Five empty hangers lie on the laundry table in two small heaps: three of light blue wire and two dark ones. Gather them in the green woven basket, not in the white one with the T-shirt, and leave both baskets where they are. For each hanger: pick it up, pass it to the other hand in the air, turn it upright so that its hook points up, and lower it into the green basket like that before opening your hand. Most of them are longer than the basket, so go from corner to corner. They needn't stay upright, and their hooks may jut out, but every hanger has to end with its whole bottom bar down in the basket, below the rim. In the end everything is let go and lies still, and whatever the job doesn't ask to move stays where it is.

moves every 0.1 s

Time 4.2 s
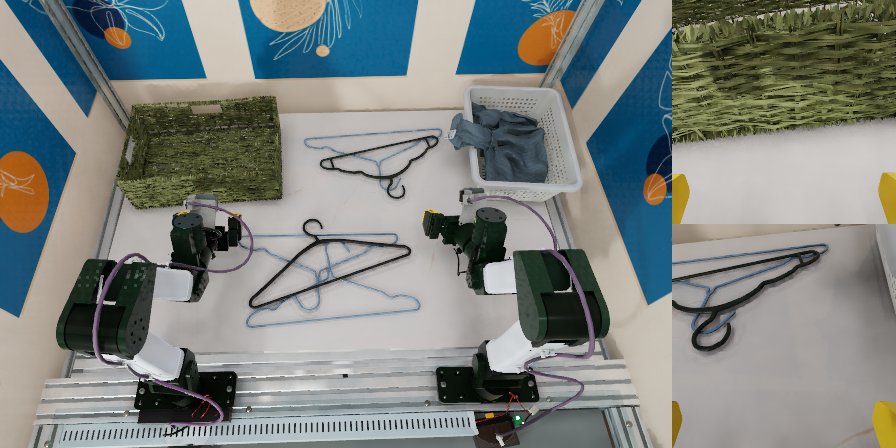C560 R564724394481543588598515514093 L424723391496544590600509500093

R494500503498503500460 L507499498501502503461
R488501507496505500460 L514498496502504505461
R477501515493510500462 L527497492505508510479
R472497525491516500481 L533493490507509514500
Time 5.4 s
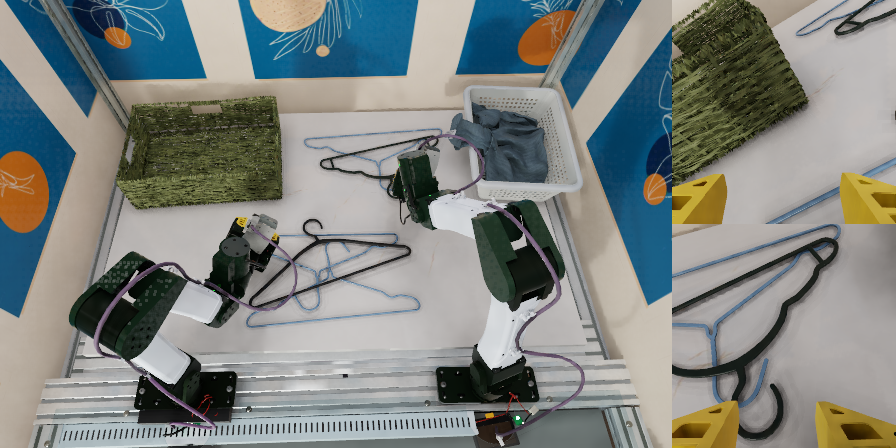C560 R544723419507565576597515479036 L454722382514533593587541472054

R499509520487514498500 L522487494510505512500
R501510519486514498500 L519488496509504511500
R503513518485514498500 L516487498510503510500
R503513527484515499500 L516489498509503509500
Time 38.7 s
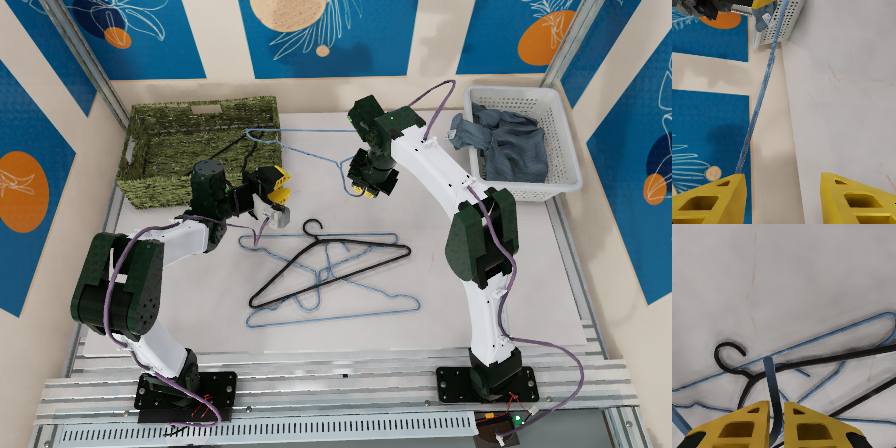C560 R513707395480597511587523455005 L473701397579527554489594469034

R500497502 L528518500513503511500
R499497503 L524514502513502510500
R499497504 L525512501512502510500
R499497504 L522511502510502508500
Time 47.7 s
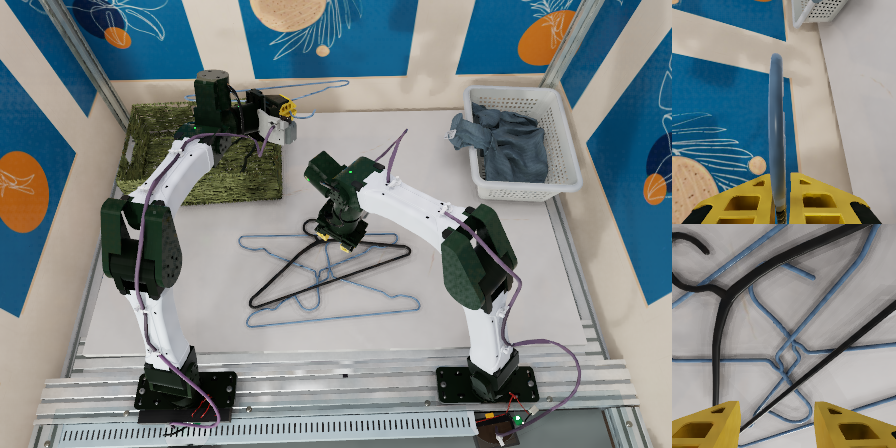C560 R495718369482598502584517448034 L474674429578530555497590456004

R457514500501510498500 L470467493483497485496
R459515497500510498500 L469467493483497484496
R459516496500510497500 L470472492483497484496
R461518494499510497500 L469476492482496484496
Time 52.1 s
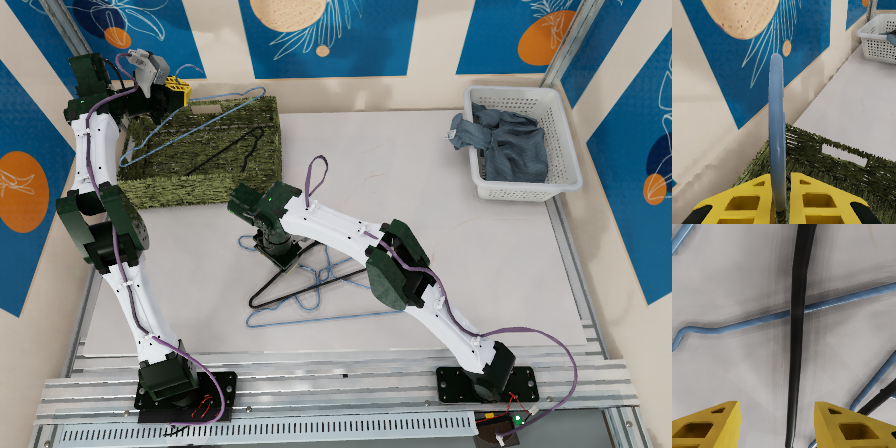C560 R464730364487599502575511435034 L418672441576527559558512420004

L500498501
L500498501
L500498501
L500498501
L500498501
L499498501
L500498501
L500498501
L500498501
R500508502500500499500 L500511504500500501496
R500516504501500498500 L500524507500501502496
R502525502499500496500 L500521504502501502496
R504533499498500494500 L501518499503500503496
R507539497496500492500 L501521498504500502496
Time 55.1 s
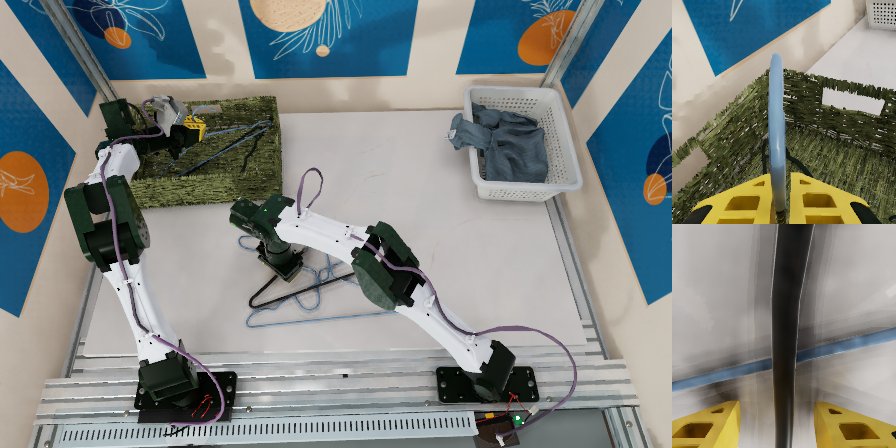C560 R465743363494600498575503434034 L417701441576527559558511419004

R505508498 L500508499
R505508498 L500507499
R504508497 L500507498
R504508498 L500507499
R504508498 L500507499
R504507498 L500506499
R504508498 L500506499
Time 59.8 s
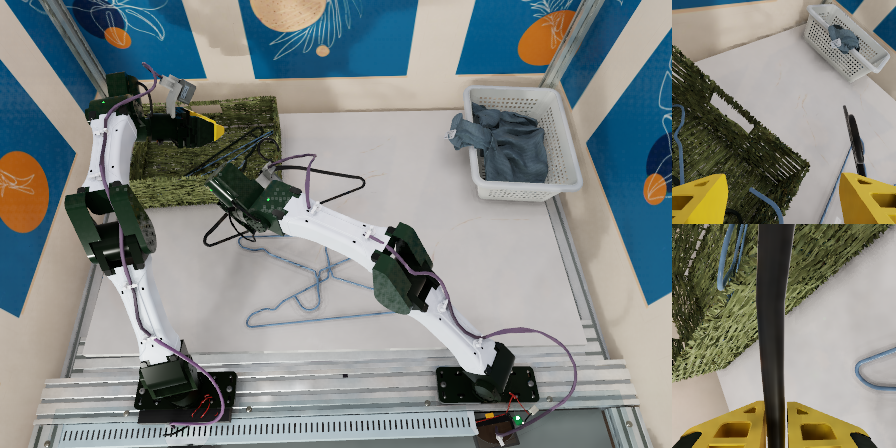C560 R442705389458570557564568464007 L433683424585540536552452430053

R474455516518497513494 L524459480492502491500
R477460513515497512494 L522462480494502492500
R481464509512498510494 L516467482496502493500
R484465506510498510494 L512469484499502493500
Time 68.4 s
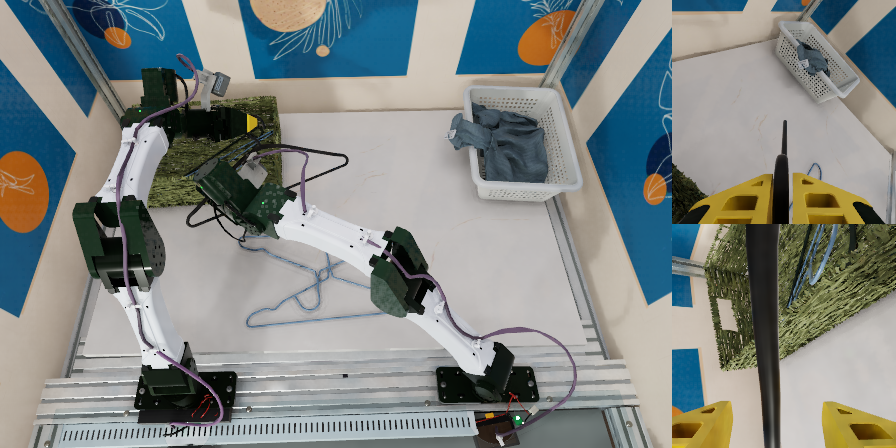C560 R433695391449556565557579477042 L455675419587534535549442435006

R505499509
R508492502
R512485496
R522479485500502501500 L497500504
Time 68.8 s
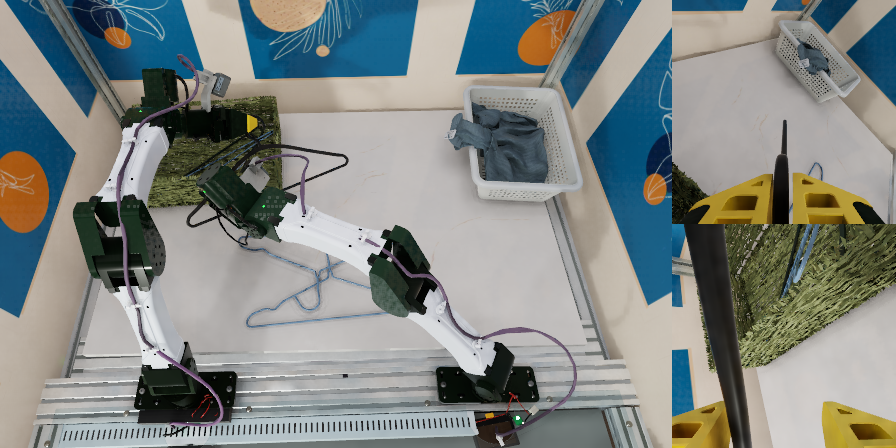C560 R435699391449558564558578476042 L455676419587534534549442435006

R531470474499502501500 L493496508500501499494
R532468473498503501500 L491494510
R538482476493505498500 L489484508507500500494
R539499480488507496500 L489474502510500500494
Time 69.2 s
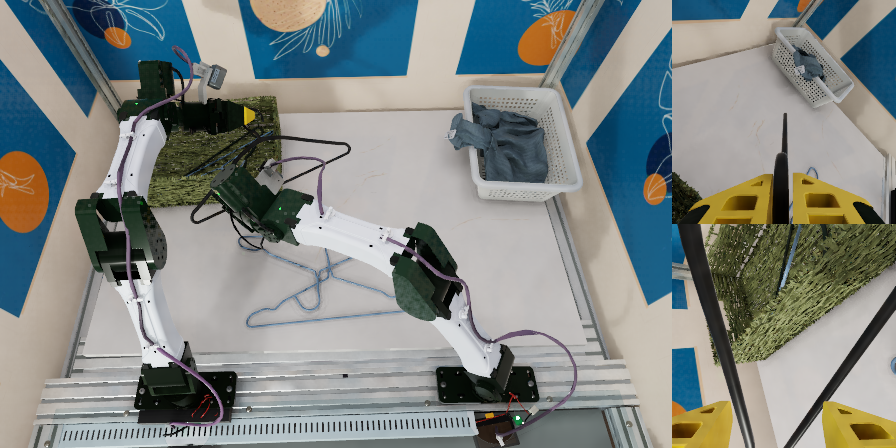C560 R443695385450559563557577472042 L453672422588532534547441434006

R539510483486508495500 L494471495509501499494
R541513486484508495489 L496461492511502500494
R542510486483508497489 L494452490514502500494
R544505490483509498494 L490446489515501501494
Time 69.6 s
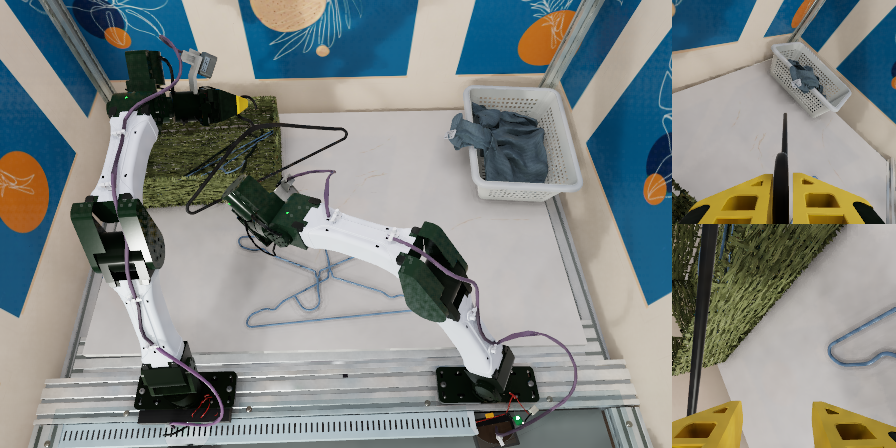C560 R453705381459572556559568457032 L451663423589527537546447429006

R547504491483510498500 L482451491516499503494
R547506490482510498500 L477457493517498506494
R543507487482508497500 L476465494516498507494
R543509486482508497500 L473480500515498509494
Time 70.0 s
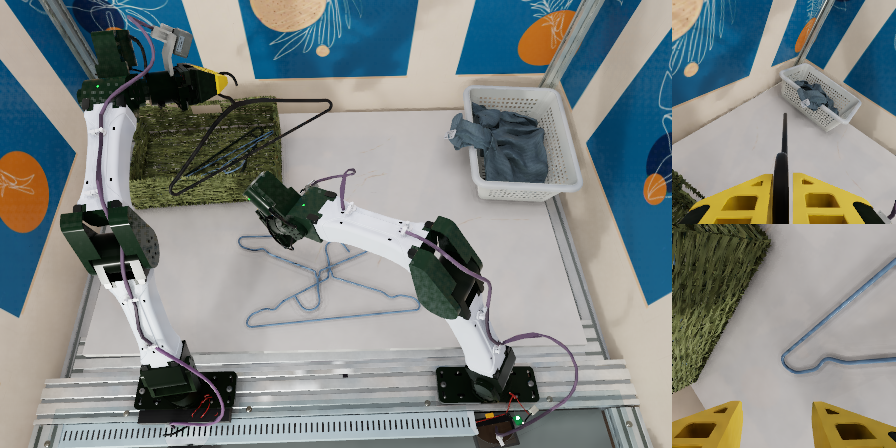C560 R464711380465582546556558441032 L443648423587523544550463422006

R544511485481508496500 L471499507513498510494
R544510485482508496500 L472514512510498510494
R544509485482509496500 L470529518508498510494
R545510484481509496500 L468533520509498511494
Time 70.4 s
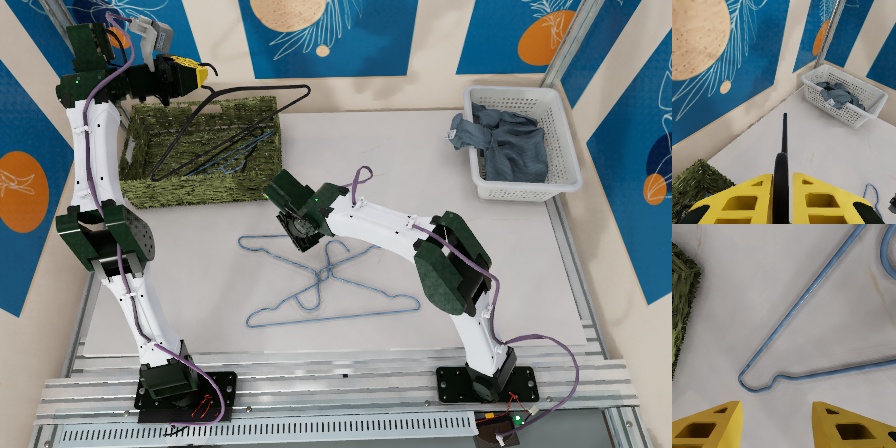C560 R475719378472590534553544427032 L434648427583524550554479419006

R543508484482508497500 L470530519510498511494
R543509484482508496500 L470530519512498511494
R540508483483507496500 L473529518512498511494
R537505483484506497500 L476528518512499511494
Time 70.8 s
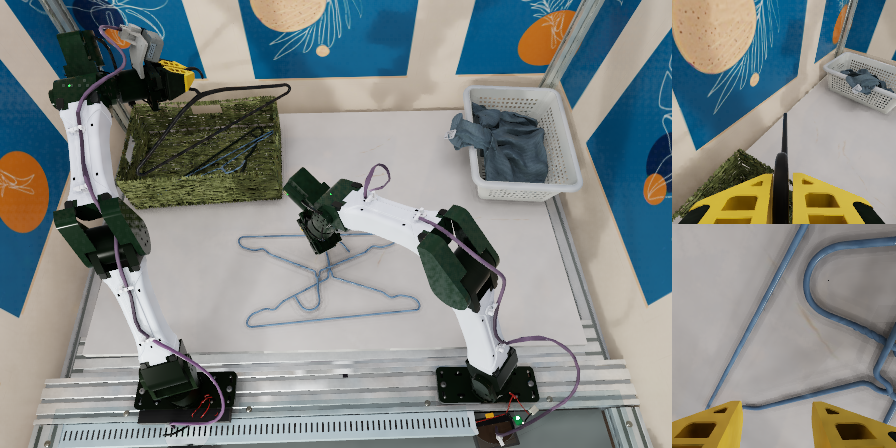C560 R485727376477595522548531418032 L425654431581525554557493418006

R531501483486505497500 L480528517509499509494
R527497484488505497500 L483528516507499508494
R524495485489504498500 L485523514507499508494
R523496485490504497500 L487519512507498507494
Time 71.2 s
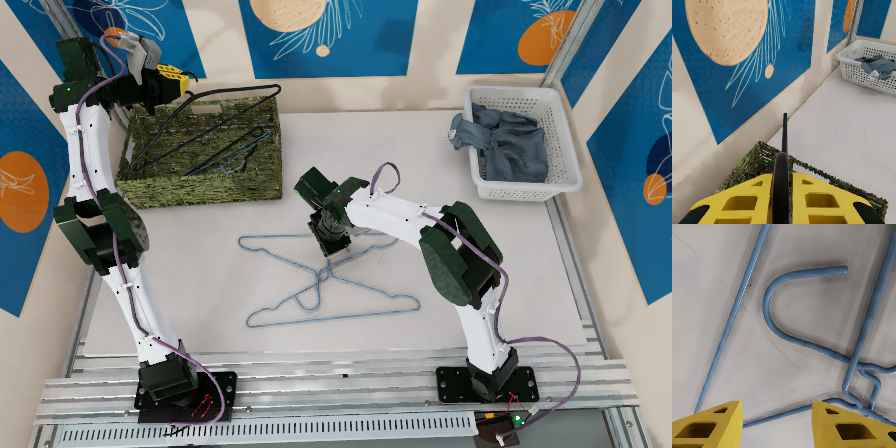C560 R490730375478597514545523413032 L421660435579525555557501418006

R523496486491503497500 L487517511506498507494
R521495487492503497500 L488517511505498506494
R520494487492503497500 L489519510503498505494
R520494487492503497500 L489520510502498505494
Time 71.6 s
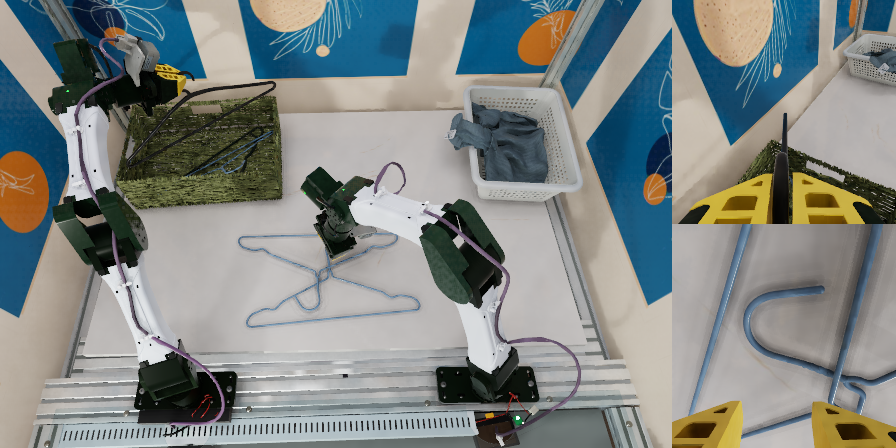C560 R493732375479597511543519412032 L419661436579524557557507418006

R520495487492503496500 L489519510502498505494
R520495486492503496500 L489518509502498505494
R518494486493502496500 L491515508502498504494
R516494486494502496500 L493510506502498504494
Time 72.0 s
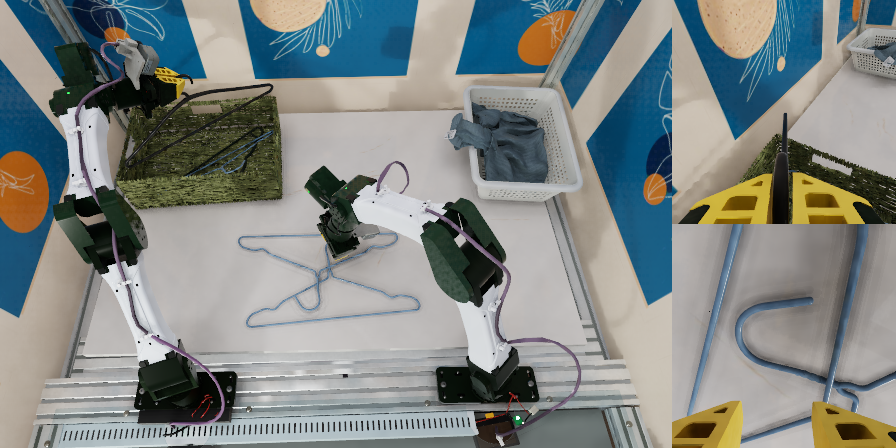C560 R495733374480598508542516411032 L417663438578525557557509418006

R515493487494501496500 L495508505502498503494
R514492487495501497500 L496509505501498503494
R514492488495501497500 L496510504500498503494
R514492488495501497500 L496511504499498503494
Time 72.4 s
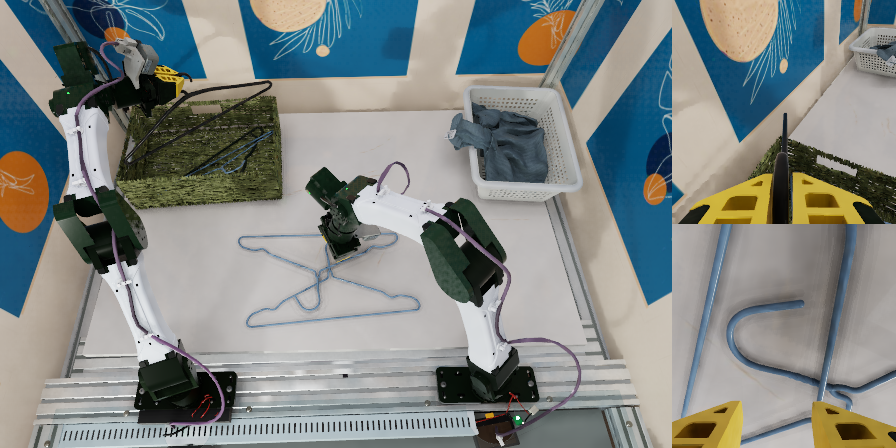C560 R496733373480598507542515410032 L417663438578524558557512419006

R512491490496501497500 L496511503499498502494
R509491492497501498500 L497510503498498502494
R506495493498501498500 L497510503
R504499495 L498505502
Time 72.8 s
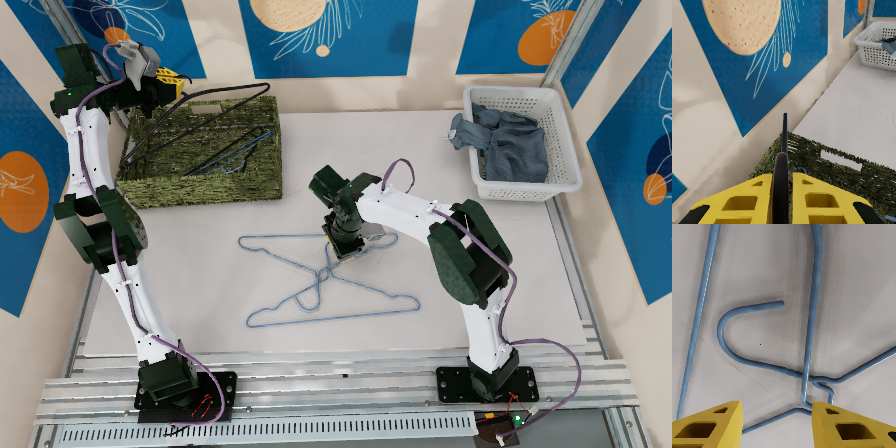C560 R498730372482598505541512410032 L416665439577526559558513419006

R502501498 L499503500
R501502499
hold
hold
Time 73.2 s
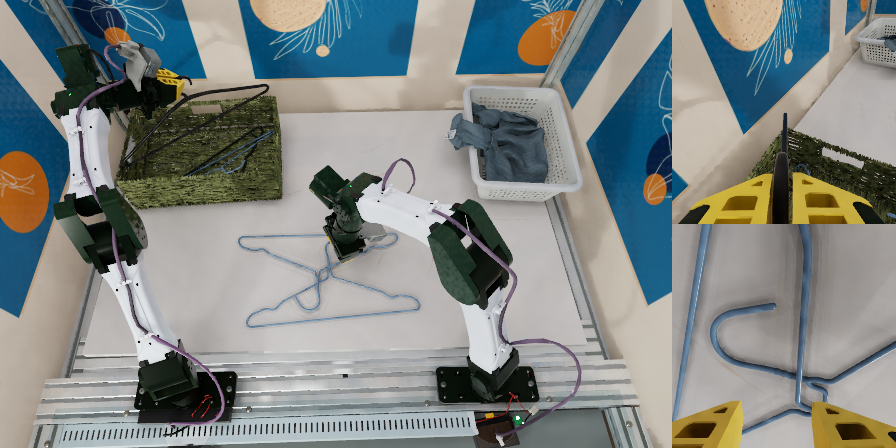C560 R498730371483598504541511409032 L416666439576527559558512420006

hold
hold
hold
L500498500
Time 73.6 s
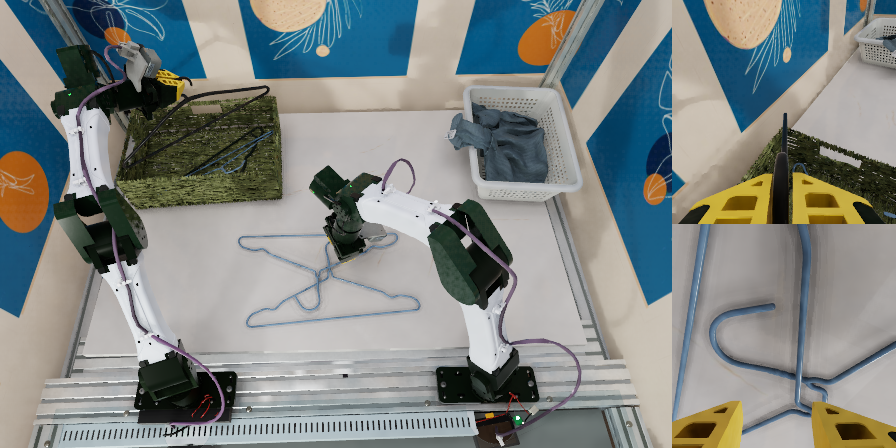C560 R498730371483598504541511409032 L416666439576527559558511419006

L500498500
L500498500
L500498500
L500498500
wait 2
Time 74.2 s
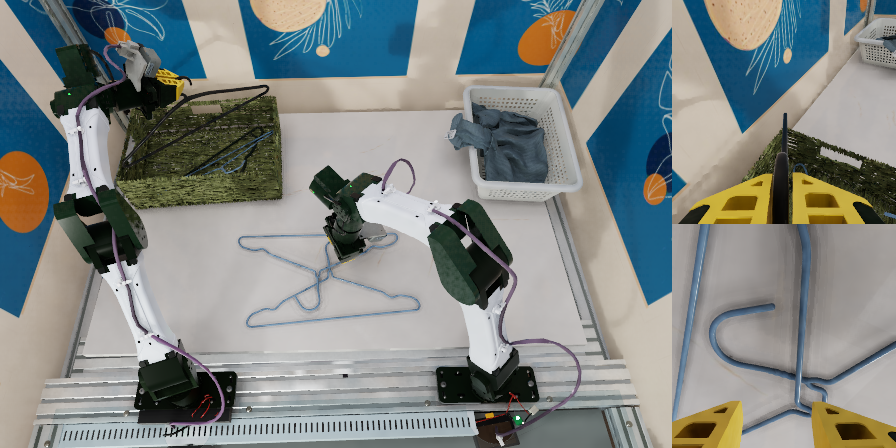C560 R498730371483598504541511409032 L416666439576527559558511419006

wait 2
R497509500499500499500 L503507502497499502494
R496517499497500498500 L506515503493498504494
R499526498495500496500 L505507502498498505494
R502535497493500494500 L503499499504498505494
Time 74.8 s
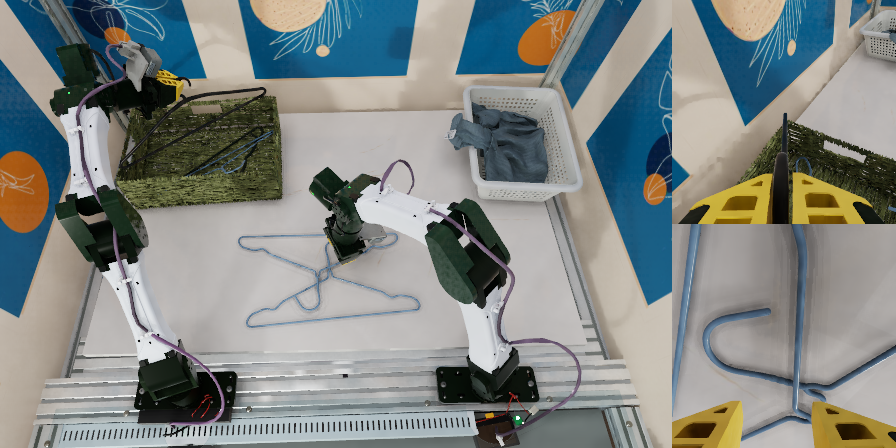C560 R499733370485599502541508409032 L415668440574530560560511420006

R503535497493500494500 L504505498505499504494
R503531497494500495500 L504510497505500503494
R502525497496500496500 L504507498507500504494
R501524497496500496500 L504504498509500504494
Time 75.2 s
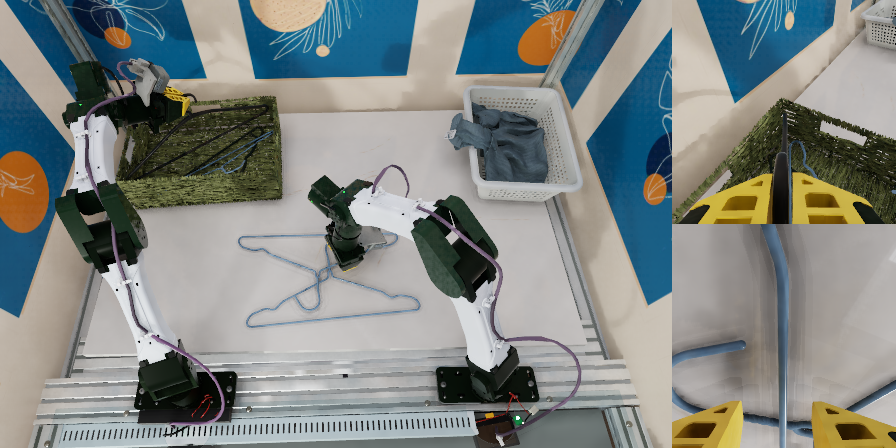C560 R500740369489599497541502409032 L414680440574533558560506420006

R502523496496500496500 L505504498511500505494
R503523496496500496500 L505505497511500505494
R502518497496500497500 L504505499511500504494
R502514498497500497500 L504502501510501504494
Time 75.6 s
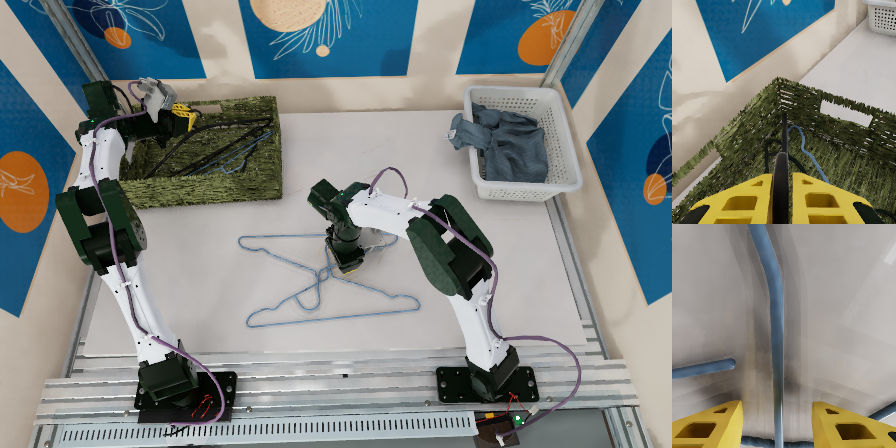C560 R500743369491599496541500409032 L414691439574533559560506420006

R501513498497500498500 L504498501509501504494
R501512498497500498500 L504496502508501503494
R501513498498500498500 L504502500505500502494
R501513497498499498500 L504503499504500502494
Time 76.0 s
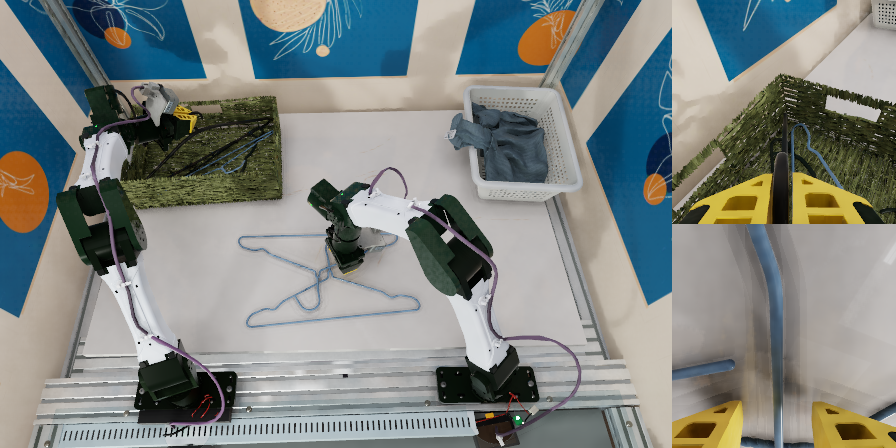C560 R500743369491599495541500409032 L414693440574532560560510421006

R501512497497500498500 L505504499503500502494
R501512498497500498500 L505502499503500502494
R501512498497500498500 L505504499503500502494
R501512498498499498500 L504504498503500502494
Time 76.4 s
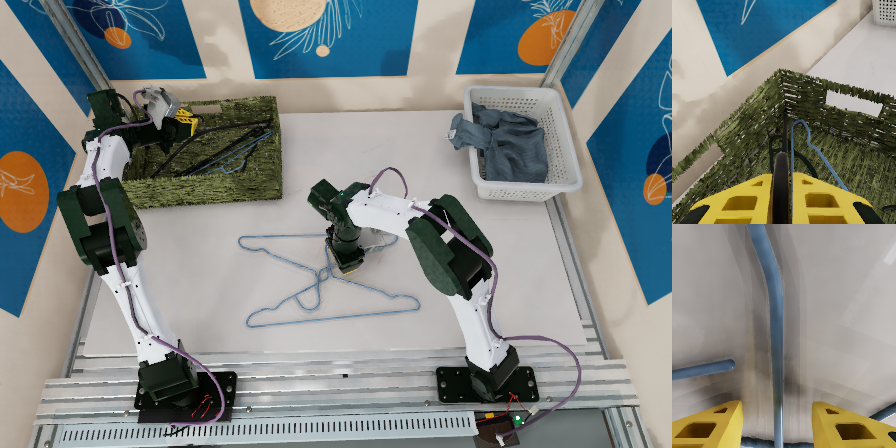C560 R500743369491599495541500409032 L414696440574532560560510421006

R501512497498499498500 L504503498
R501512497498500498500 L505501498502500501494
R501512498498500498500 L505498498
R501512498498500498500 L505495497
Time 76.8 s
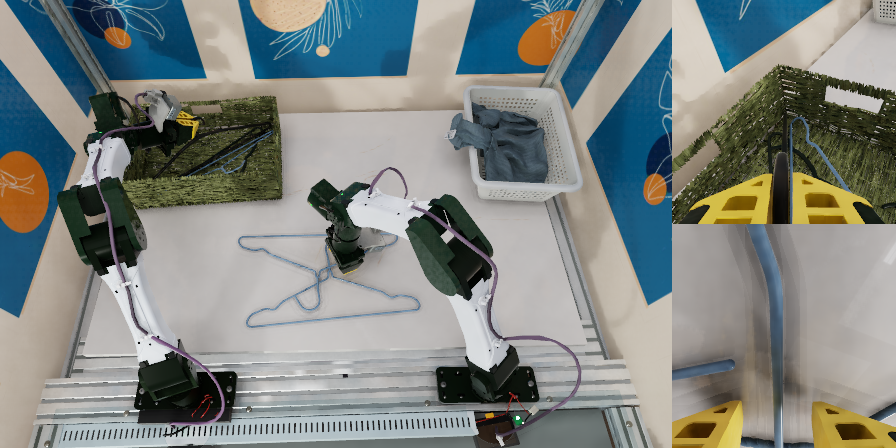C560 R500743369491599495541500409032 L414697439574532560560510421006

R501512498498500498500 L505495497
R501512498498500498500 L505495497
R502512498498500498500 L505494498
R502512498498500498500 L505494498
R501512498498500498500 L505494498
R501512498497500498500 L505494498
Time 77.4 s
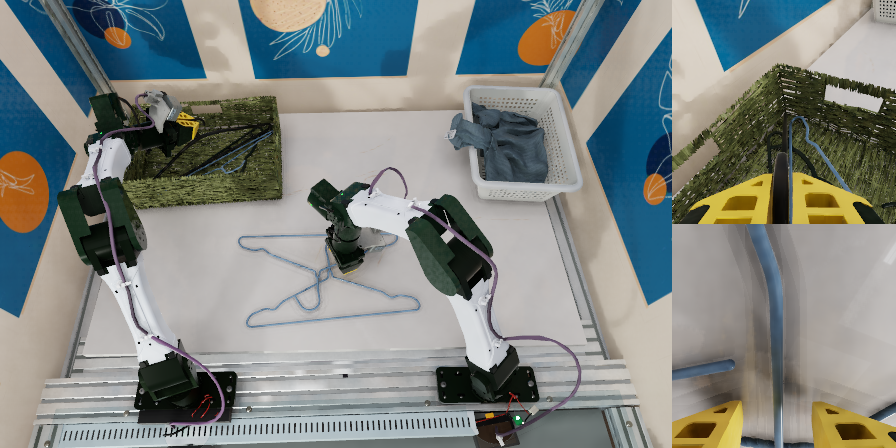C560 R500743369491599495541500409032 L414698439574532560560510421006

R502512498498500498500 L505493498
R501512498498500498500 L504493498
R501512498498500498500 L504494499
R501512498497500498500 L503494499
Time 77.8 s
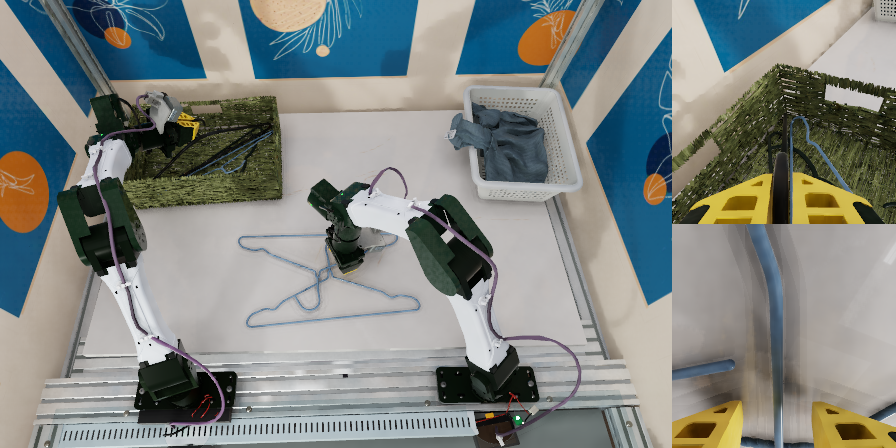C560 R500743369491599495541500409032 L415698439573532560560512421006

R502512498498500498500 L503494499
R501512498498500498500 L502494499
R501512498498500498500 L501494499
R501512498498500498500 L501496500
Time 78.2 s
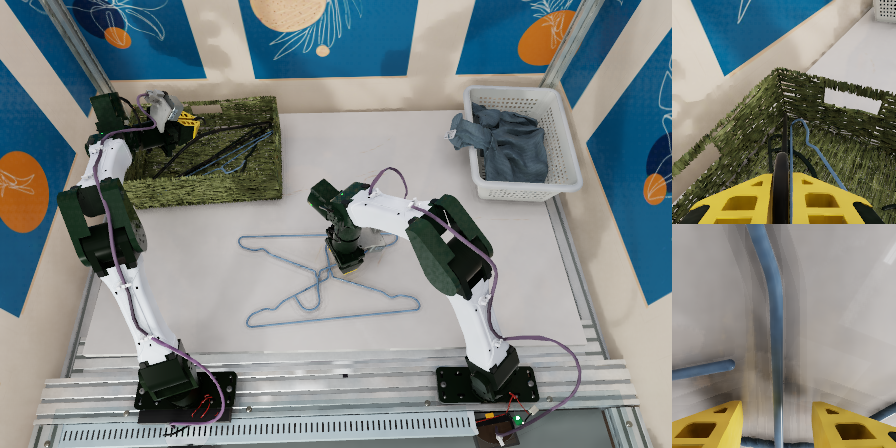C560 R500743369491599495541500409032 L415696439573531560560513421006

R501512498498500498500
R501512498498500498500
R501512498498500498500
R502512498498500498500
R502512498498500498500
R502512498498500498469 L500500500500500500525
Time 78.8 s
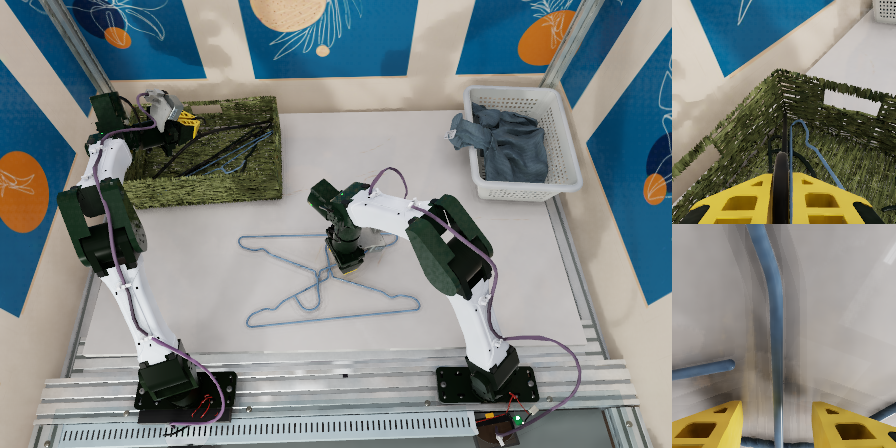C560 R500743369490599496541500409022 L415696439573531560560512421009

R501512498497500498469 L500501500500500500525
R503512496497500497488 L500500500500501500518
R503512496497500497500
R503512497497500497500
